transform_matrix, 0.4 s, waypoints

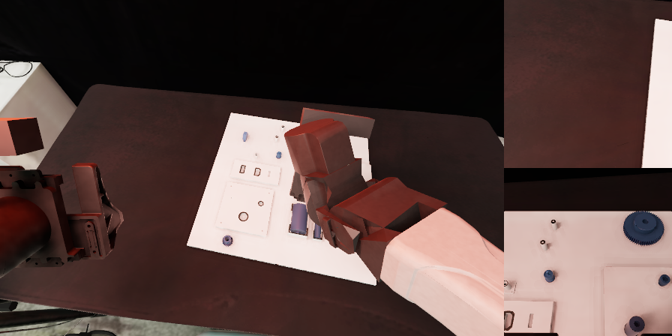R 455 -70 110, 76 -11 -64, -16 -99 -3, 9. L 335 252 213, 74 2 -67, 2 -100 0, 73. Camera 225 38 528, 53 0 -85, 1 -100 1
right matrix: 0.625 -0.164 0.763 0.455 -0.125 -0.986 -0.109 -0.070 0.771 -0.028 -0.637 0.110; gripper: 0.009
left matrix: 0.668 0.025 0.743 0.335 0.015 -1.000 0.020 0.252 0.744 -0.002 -0.669 0.213; gripper: 0.073

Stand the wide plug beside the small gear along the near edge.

right matrix: 0.606 -0.165 0.778 0.371 -0.146 -0.985 -0.095 0.031 0.782 -0.056 -0.621 0.121; gripper: 0.000
